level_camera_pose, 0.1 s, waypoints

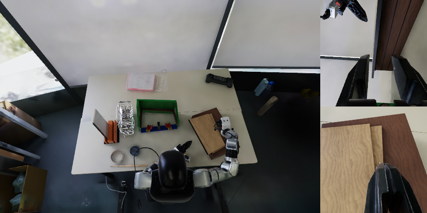R 360 1065 455, -17 63 76, 98 2 21, 0. L 175 1107 342, 82 0 57, 4 100 -5, 29. Camera 1175, -2 87 49, 100 2 0
R590766364483563576598502521000 L544777336582500557504600495029

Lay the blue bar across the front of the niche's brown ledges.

R590766364484563576598501520000 L548777334584501554501600496030
